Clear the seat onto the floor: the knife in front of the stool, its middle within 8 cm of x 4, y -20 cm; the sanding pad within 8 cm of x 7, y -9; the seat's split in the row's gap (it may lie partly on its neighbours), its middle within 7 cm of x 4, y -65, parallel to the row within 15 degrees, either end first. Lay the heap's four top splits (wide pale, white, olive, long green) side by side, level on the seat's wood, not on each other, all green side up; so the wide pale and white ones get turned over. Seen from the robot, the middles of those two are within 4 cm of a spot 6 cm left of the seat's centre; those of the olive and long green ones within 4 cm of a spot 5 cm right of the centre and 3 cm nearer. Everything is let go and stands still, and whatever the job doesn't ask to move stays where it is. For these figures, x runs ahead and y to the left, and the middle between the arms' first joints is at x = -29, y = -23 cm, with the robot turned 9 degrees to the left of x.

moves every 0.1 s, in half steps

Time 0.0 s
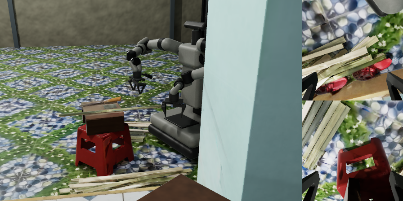C520 R476661722498600499553500415089e493597805 L533673647502600499598498482090e614584634

R495498494498502499500e499502497
R488496475492508497500e493510488 L500500493
R473492448486514495500e485520475 L500500493
R463488419482518495500e476526457 L501500496
R460482395480520494500e469526440 L501498496
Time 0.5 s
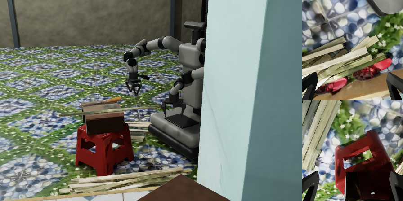C520 R469661713501600493543493410089e490600799 L533673647502600499598498482090e614584634

R465480374480518494500e464518422 L501500496
R474482361483514496500e462508404 L498500496
R487484356488510499500e464494390
R498482354494504505500e470478380
R504484362500500510500e478466376
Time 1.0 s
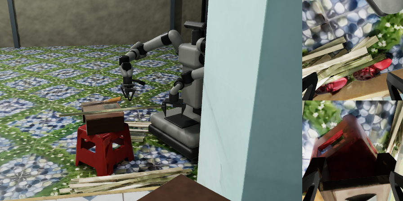C520 R464661684501599488532488406089e482599776 L533673647502600499598498482090e614584634

R507484376506498516500e490456380
R507484394505498521500e500452391
R505484414504496522500e509454409
R501486438504496519500e510462432
R501488460503498514500e508476457
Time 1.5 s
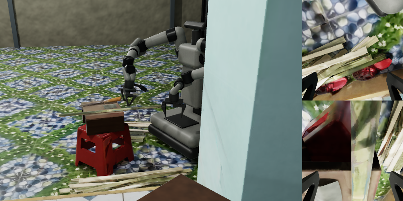C520 R463660665485599495533501406089e482590755 L533673647502600499598498482090e614584634

R503492478e505492479
R505498489
R503502495
R503502495
R503502495
R503500495
R503500495
R503500495
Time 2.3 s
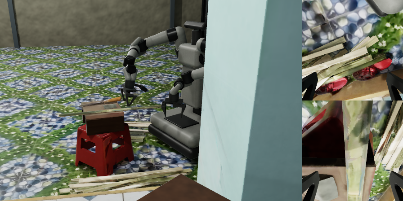C520 R464659663483598495534501406089e483589753 L533673647502600499598498482090e614584634

hold
hold
hold
hold
R500518500498500499473
R500534500500500500473
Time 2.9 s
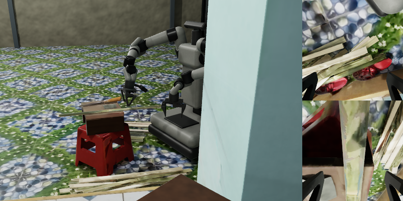C520 R463660663482598494534500406069e483589752 L533673647502600499598498482090e614584634

R503542502501500498485
R506526502
R503516499
R500516500
R501520498
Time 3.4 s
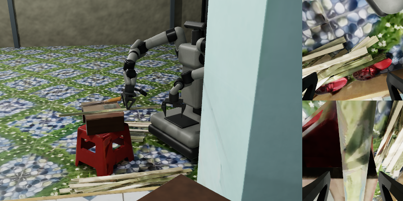C520 R463666663483598494534500406061e482592752 L533673647502600499598498482090e614584634

R504520501
R504516501
R503512499
R503512499
R502514501
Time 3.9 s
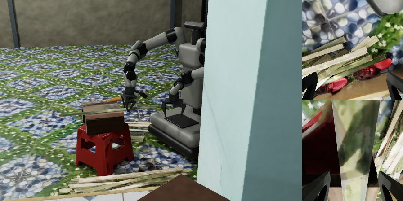C520 R463669663483598494534500406061e483594751 L533673647502600499598498482090e614584634

R502512501
R502508501
R504504501
hold
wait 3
R500502500500502500460
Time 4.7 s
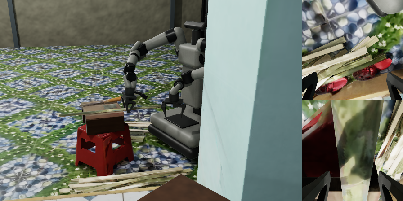C520 R463670663483598495533501406054e483595751 L533673647502600499598498482090e614584634

R500500500500502500460
R502500501501500498460
R502500501501500498468
R501500498500500500468
R501498498500500500468
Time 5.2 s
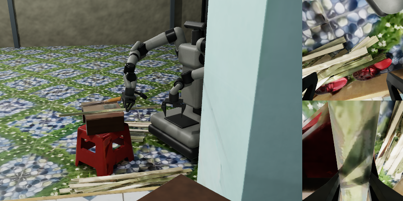C520 R463670663483598495533500406033e483594751 L533673647502600499598498482090e614584634

R500470500
R500440500
R497448501
R486468500
R491494506
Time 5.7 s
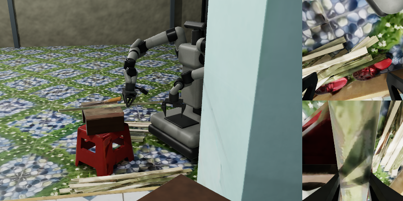C520 R464663662483598494533500406033e483591752 L533673647502600499598498482090e614584634

R494500508
R495500507
R495500504
hold
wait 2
R469486513498502503490e498492511
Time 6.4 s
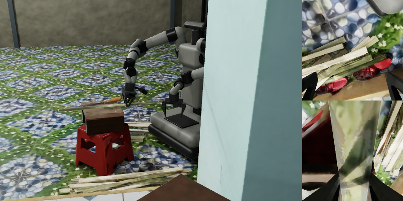C520 R464663663483598495533501406033e483590753 L533673647502600499598498482090e614584634

R397450548495508511490e497470537
R310396600491518520490e499442569
R253338649487526530490e507418592
R339382608491518523490e508444563
R374384617493516522490e516448562
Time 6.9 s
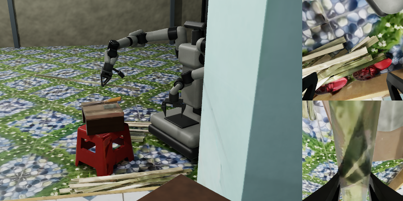C520 R425638688467594492520499402033e484578768 L533673647502600499598498482090e614584634

R404386616491508516490e518452558
R402382619491514516490e520454555
R434420571494512513490e513472531
R494484505
R511514483
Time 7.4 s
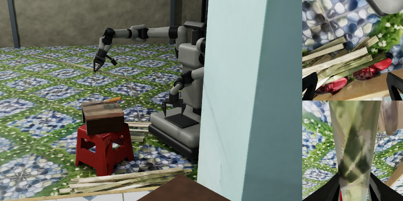C520 R411622706460591491515497401033e486572776 L533673647502600499598498482090e614584634

R507506490
R503498492
R500496493
R501498496
R501498496
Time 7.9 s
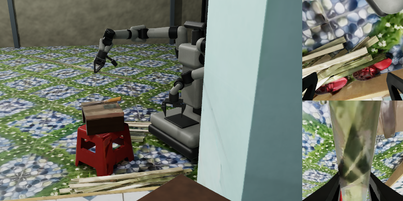C520 R412623705461591490516496401033e486572775 L533673647502600499598498482090e614584634

hold
hold
hold
hold
R498518506500502500490e499506502
R491564520499508494490e494520508
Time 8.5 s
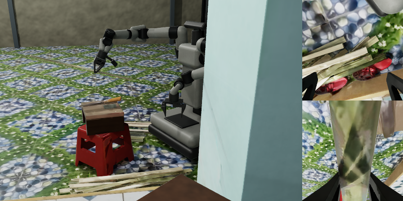C520 R412624704460591489516495401033e486574776 L533673647502600499598498482090e614584634

R486634549499516487490e490544515
R486708587501526481490e488568525
R499762623503530478490e491586535
R523786647505528479490e497596539
R522680600503518488490e501560527
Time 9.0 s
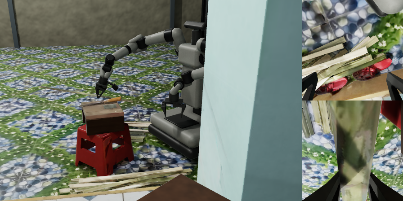C520 R413676726472596496497495400033e484590781 L533673647502600499598498482090e614584634

R544682617505516489490e507560532
R563702635501516496490e515570539
R561666619506512492490e515556532
R615692654514508483490e521564536
R614668646505506496490e528562541
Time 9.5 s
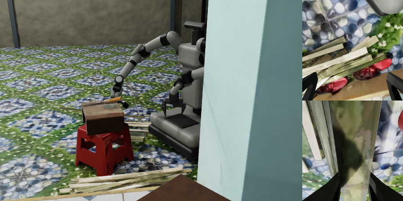C520 R428717752476597499489496401033e487604788 L533673647502600499598498482090e614584634

R652678674506502495490e537566549
R633628632509500487490e528546534
R617590609507498490490e525534527
R582558585498496503490e524526526
R606560597501494498490e527526528
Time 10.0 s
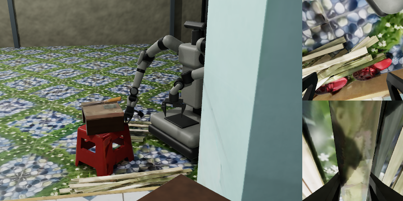C520 R457744779480598500492498400033e493615796 L533673647502600499598498482090e614584634

R610552587506496487490e523522523
R542518538e509508511
R485494504
R479492503
R493496507
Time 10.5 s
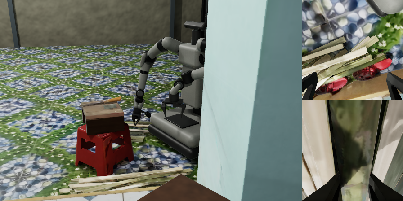C520 R468749787485599502494501400033e496617798 L533673647502600499598498482090e614584634

R496498509
R497500508
R498500503
hold
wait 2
R501514498
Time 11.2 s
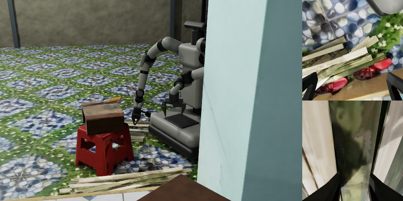C520 R467749787484599502493501400033e496617798 L533673647502600499598498482090e614584634

R499524494500502500490
R502528489500504500490
R508526481
R507522486
R504516491
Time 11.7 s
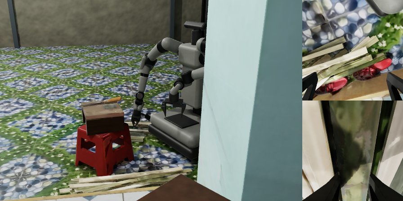C520 R467754787483599503491501400033e496622796 L533673647502600499598498482090e614584634

R504514491498502499490
R503514488
R505514489
R508514488
R506512487
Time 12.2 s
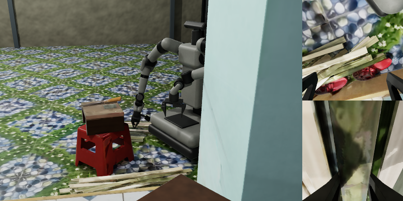C520 R466756787483598503490501401032e497624795 L533673647502600499598498482090e614584634

R505508489
R504504491
R506504492
R505504493
R505502493
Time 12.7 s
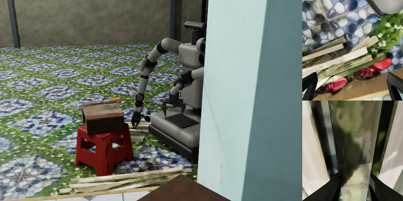C520 R467757786483599503490501400032e497625795 L533673647502600499598498482090e614584634

R505502493
R503502495
R502502497
R502500497
hold
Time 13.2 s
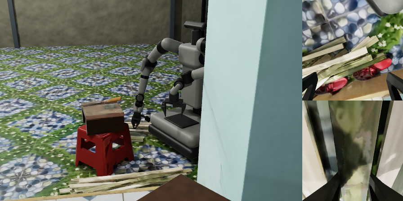C520 R467757785484599502490501400032e497625795 L533673647502600499598498482090e614584634

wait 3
R501474503500502500514
R502450501500502500513
R492458509502502501512
R480480515
R493496510
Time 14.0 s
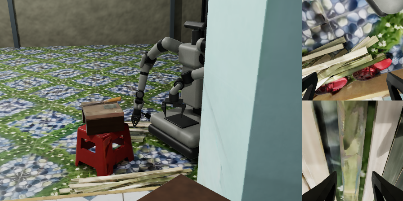C520 R467751784484599501491499400044e496619797 L533673647502600499598498482090e614584634

R501500506
R500500507
R498500506
R499500504
hold
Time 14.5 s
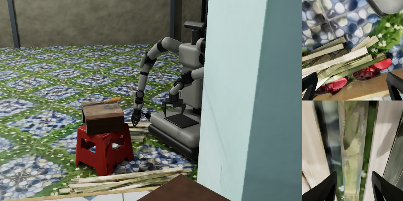C520 R467751785484599501490500400044e496619797 L533673647502600499598498482090e614584634

hold
R492496494e497498498
R466482475501502498500e490490490
R433458442499504497500e479478481
R391426401498504499500e468462469
R370396365494500498500e462450457
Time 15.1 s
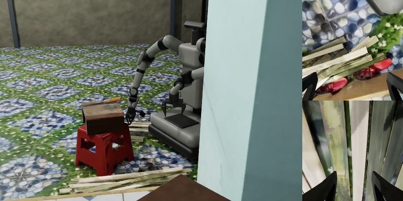C520 R455742775488599504487503401044e492613793 L533673647502600499598498482090e614584634

R367364344492494497500e461438451
R374334334492490497500e463426448
R389306330491484499500e468416447
R409284331493476500500e476410447
R432274344494470501500e485408451
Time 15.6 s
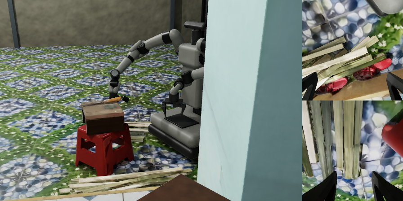C520 R430698738493600499499499400044e485595782 L533673647502600499598498482090e614584634

R454276362495466504500e493410454
R477296385497466508500e501416460
R492326409499470509500e507428468
R502368433500476507500e507446476
R503420461501484506500e506468485
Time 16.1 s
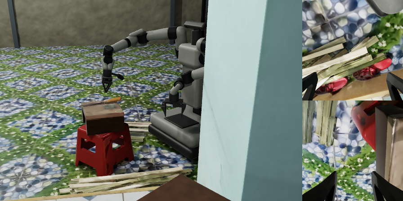C520 R425655716488599496522498402044e485578774 L533673647502600499598498482090e614584634

R502468482501492503500e503488492
R503496495
R504502498
R505502496
R503502495
R502502497
R504502498
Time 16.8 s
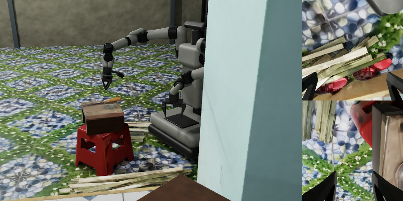C520 R425653715487599496524499403044e485577774 L533673647502600499598498482090e614584634

R502502497
hold
hold
hold
R508506467503488499500e491514477
R530518399505464496500e477546431
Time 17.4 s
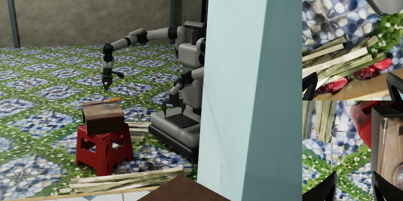C520 R426654711488599497530500405044e485578771 L533673647502600499598498482090e614584634

R556528344505448493500e472574392
R564534360503456492500e483568404
R539526432502478494500e495538451
R503512495
R485498514
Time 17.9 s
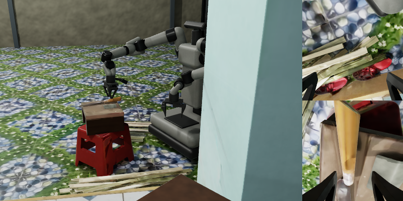C520 R436659690494600496552500415044e481589756 L533673647502600499598498482090e614584634

R489492505
R491494503
R492494504
R495496504
R495496504
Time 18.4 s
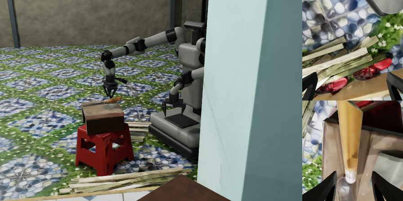C520 R435659690493600496551500414044e481589756 L533673647502600499598498482090e614584634

R498498503
hold
hold
hold
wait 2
R500512500500500500510
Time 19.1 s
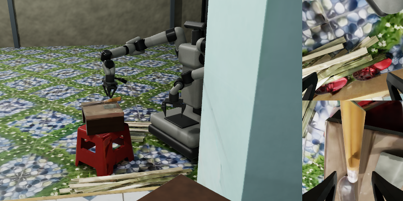C520 R434658691493600496551501414046e481589756 L533673647502600499598498482090e614584634

R498522499500500500510
R500528500500502500506
R505528496
R505522493
R503516495
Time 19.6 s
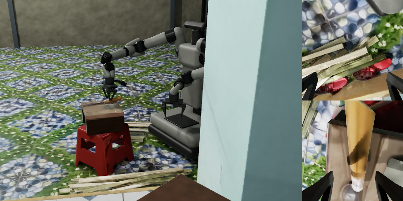C520 R433663692491600498550503414053e481591757 L533673647502600499598498482090e614584634

R505514493
R503514492
R503514492
R506514492
R506510492
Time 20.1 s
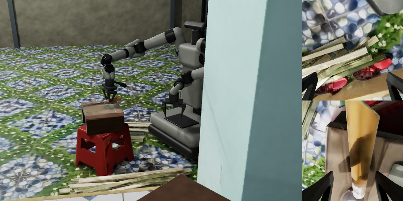C520 R433666692492600498550503414053e481593757 L533673647502600499598498482090e614584634

R504506491
R504502491
R504502491
R504502491
R504502491
R505502493
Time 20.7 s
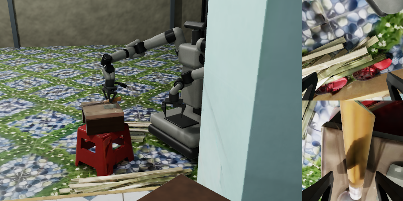C520 R434666691492600497551502414053e481593756 L533673647502600499598498482090e614584634

hold
hold
hold
hold
R500500500500500500460
R500500500500500500460
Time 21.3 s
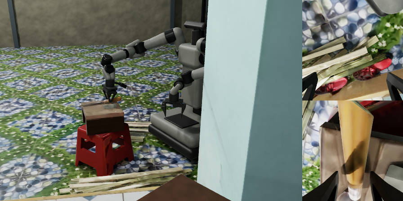C520 R434666691492600497550501414030e481593756 L533673647502600499598498482090e614584634

R500500500500500500461
R500500500500500500481
R499500502500500500481
R500500500500500500481
R500478500
R500456500
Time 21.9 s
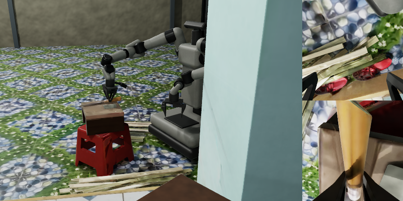C520 R435665691493600496551500414020e481593756 L533673647502600499598498482090e614584634

R497460501
R491474503
R495494507
R497496505
R497496505
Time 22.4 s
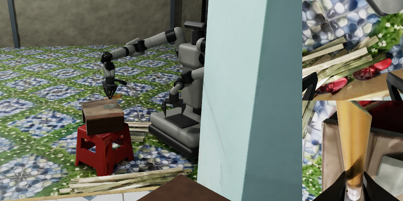C520 R434661691493600496551501414020e481591756 L533673647502600499598498482090e614584634

R498496503
R498494499
R498496499
R498496499
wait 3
R501498498e501498503
R499494497499502504490e500496510
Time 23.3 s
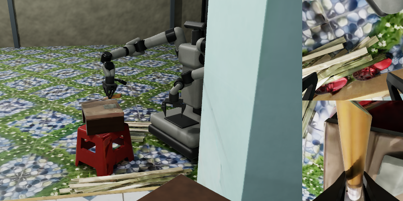C520 R434661691492600496550501414020e481590757 L533673647502600499598498482090e614584634

R499488497499506509490e500490522
R503484499498510511490e502484533
R511484505500514510490e503482538
R518486512500516510490e504478547
R532488520502518508490e508476552
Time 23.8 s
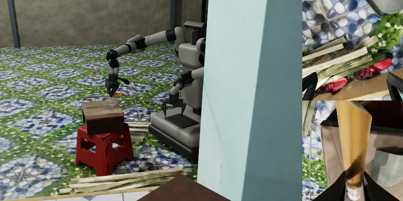C520 R438657690484599496541503409020e482586765 L533673647502600499598498482090e614584634

R547494530504522505490e512474557
R561500542506524499490e515472559
R576508552508526496490e519470561
R587512564510530492490e523470562
R598512572513530487490e526472561
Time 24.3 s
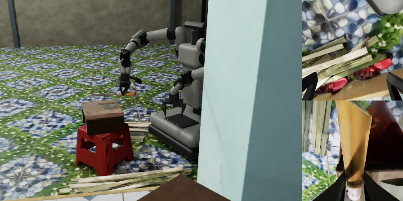C520 R457658701487599506521508402020e486579780 L533673647502600499598498482090e614584634

R605510577515530486490e528472558
R607510578516530484490e530474552
R605508574517528482490e529478546
R595504567516526484490e526482540
R583500556513522487490e523484533
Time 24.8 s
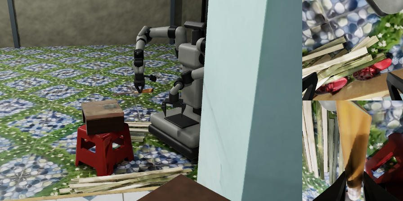C520 R484659718504598519500519402020e493574791 L533673647502600499598498482090e614584634

R563498543510516490490e519488525
R537500528507510493490e511494515
R514502515504506498490e505498506
R505504506
R503504502
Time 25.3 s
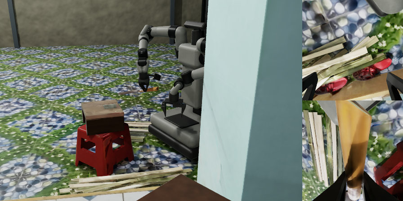C520 R490659722509597523495523403020e495572794 L533673647502600499598498482090e614584634

R502504504
R503504502
R503504502
R503504502
hold
hold
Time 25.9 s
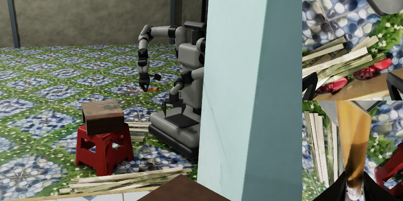C520 R490659722510597523494524403020e495573793 L533673647502600499598498482090e614584634

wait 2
R499506497499502497490e497504498
R502520489499506494490e489510488
R506544477496512488490e479522474
R514568466494516484490e469536460
R518590459496520481490e465548449
R524608454496524481490e461560437
